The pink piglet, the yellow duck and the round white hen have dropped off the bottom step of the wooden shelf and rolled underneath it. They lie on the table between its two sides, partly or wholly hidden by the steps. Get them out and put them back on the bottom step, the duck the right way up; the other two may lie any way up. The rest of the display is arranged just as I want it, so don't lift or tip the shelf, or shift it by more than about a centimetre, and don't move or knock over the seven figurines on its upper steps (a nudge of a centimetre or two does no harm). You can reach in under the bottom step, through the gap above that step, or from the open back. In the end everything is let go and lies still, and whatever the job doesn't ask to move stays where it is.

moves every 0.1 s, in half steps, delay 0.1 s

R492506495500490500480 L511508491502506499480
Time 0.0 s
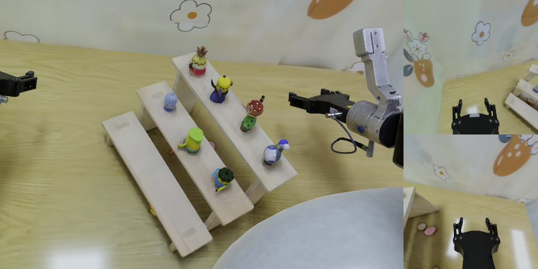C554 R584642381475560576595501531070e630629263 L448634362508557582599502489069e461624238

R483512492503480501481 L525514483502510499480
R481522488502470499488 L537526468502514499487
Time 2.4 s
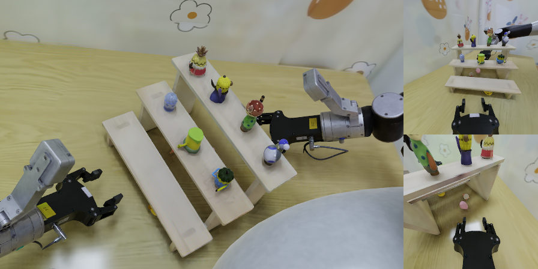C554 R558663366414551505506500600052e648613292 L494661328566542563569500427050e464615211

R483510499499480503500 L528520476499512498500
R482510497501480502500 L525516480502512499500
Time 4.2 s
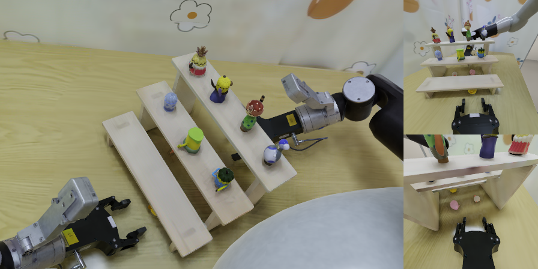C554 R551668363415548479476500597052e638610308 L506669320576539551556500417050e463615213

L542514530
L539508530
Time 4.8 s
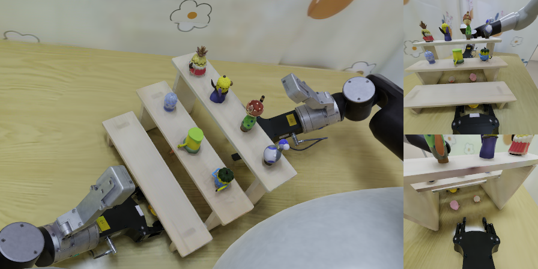C554 R551668363415548479476500597052e638610308 L517672327576539551556500417050e467621219

L503500505
L501502502498500501460
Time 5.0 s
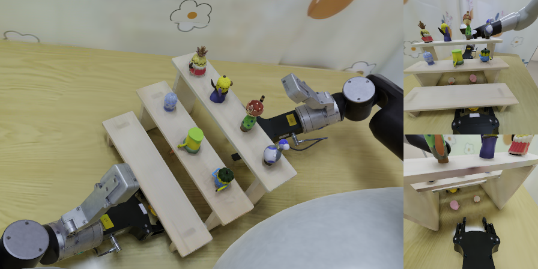C554 R551668363415548479476500597052e638610308 L518672328576539551556500417050e468621219

L501502502498500501460
L501498502500500500462
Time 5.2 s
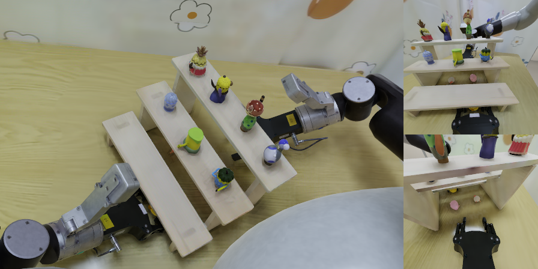C554 R551668363415548479476500597052e638610308 L518672328576539551556500417034e468621219

L500498500500500500470
L500498500500500500470
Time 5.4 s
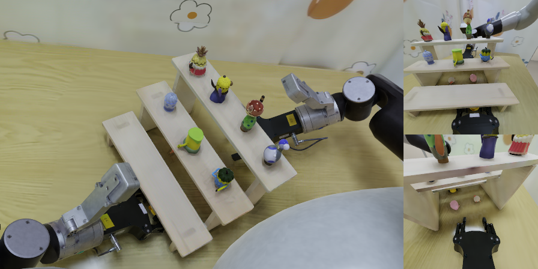C554 R551668363415548479476500597052e638610308 L518672328576539551556500417030e468621219

L500500500500500500470
L490500495
L481498488
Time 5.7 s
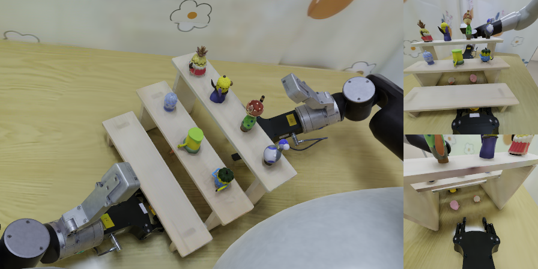C554 R551668363415548479476500597052e638610308 L518672328576539551556500417030e467621219

L467500476
L462500472
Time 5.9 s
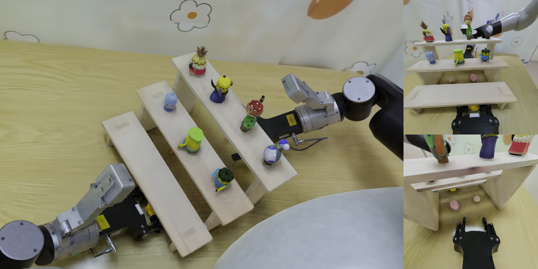C554 R551668363415548479476500597052e638610308 L515671326577539551556500417030e466620218

L470502478
L476494484
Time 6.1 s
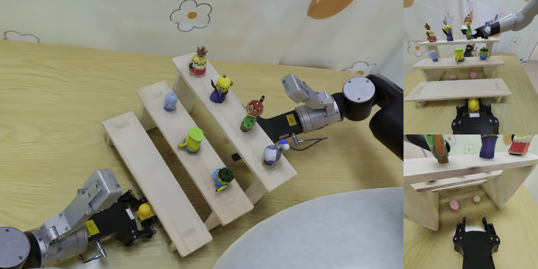C554 R551668363415548479476500597052e638610308 L512672324576539551556500417030e465619216

L479488485
L479490485
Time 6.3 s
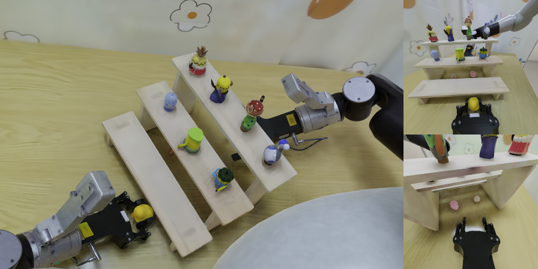C554 R551668363415548479476500597052e638610308 L510671323576539551556500417030e464618215

L483492487
L490496492
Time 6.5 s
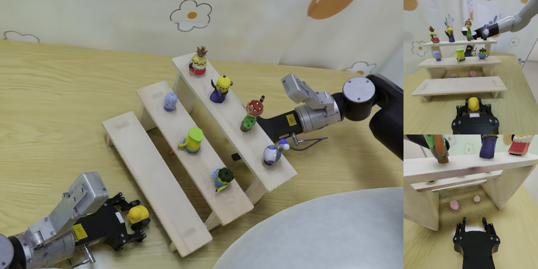C554 R551668363415548479476500597052e638610308 L508669322576539551556500417030e464617214

L491486494
L489474490
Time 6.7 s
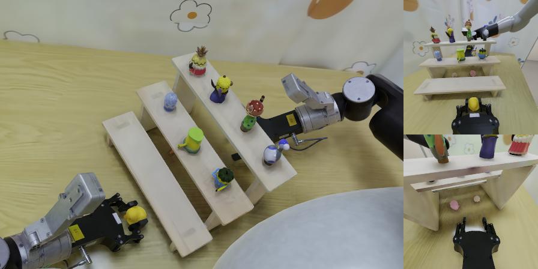C554 R551668363415548479476500597052e638610308 L507669321576539551556500417030e463616213

L490484492
L497498495
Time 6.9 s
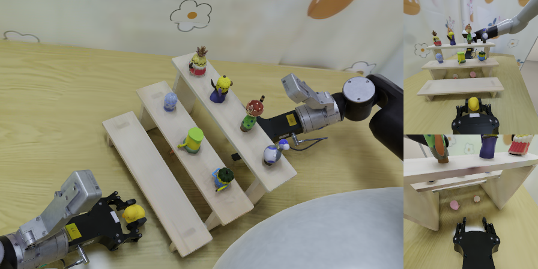C554 R551668363415548479476500597052e638610308 L506666321576539551556500417030e462615212

hold
hold
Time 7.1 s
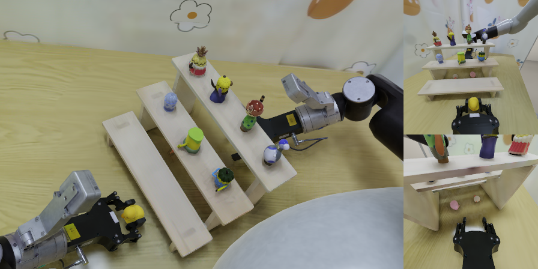C554 R551668363415548479476500597052e638610308 L506666320576539551556500417030e462615212

L489484516
L480468536
L477458559
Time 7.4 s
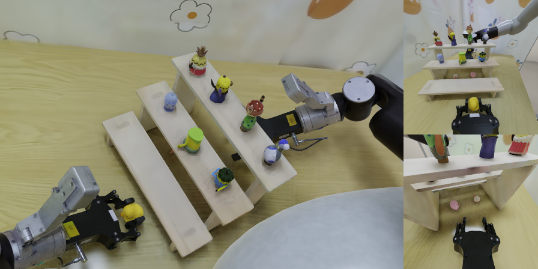C554 R551668363415548479476500597052e638610308 L505664322576540551556499417030e461615214

L480460564
L485462563
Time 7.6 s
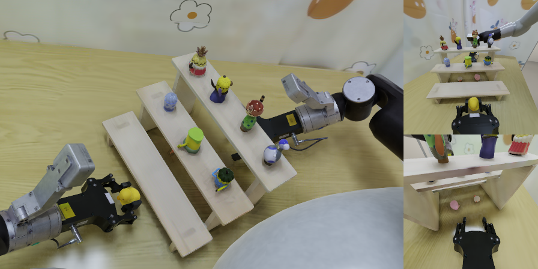C554 R551668363415548479476500597052e638610308 L503660328576540551556499417030e459616218

L489474566e470510558
L492482571e471510564
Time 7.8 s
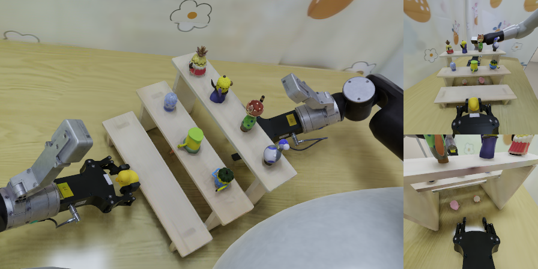C554 R551668363415548479476500597052e638610308 L502657334576539551556499417030e457618223

L491488573
L494492574
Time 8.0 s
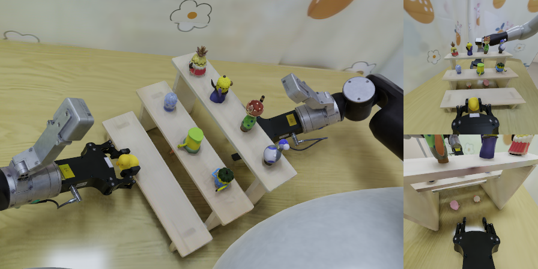C554 R551668363415548479476500597052e638610308 L501655341576540551556499417030e455619229

L496498566
L497500553
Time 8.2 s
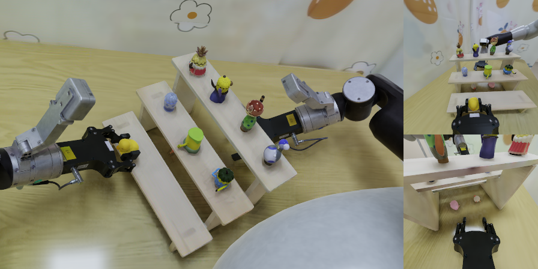C554 R551668363415548479476500597052e638610308 L500655348576540551556500417030e454620236

L497502542e488500542
L498502527e486494527
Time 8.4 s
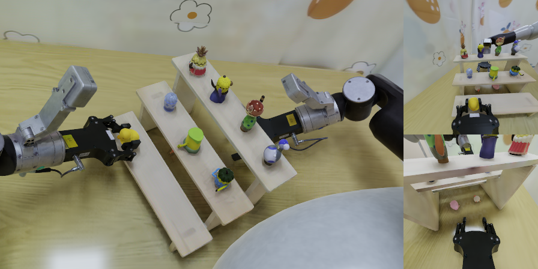C554 R551668363415548479476500597052e638610308 L500655353576539551556500417030e454621241

L495506522
L496510521
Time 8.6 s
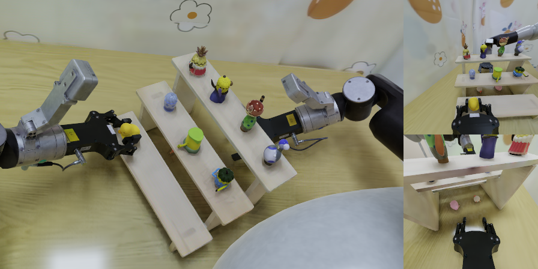C554 R551668363415548479476500597052e638610308 L500655356576539551556500417030e453621243

L497510518
L499508514
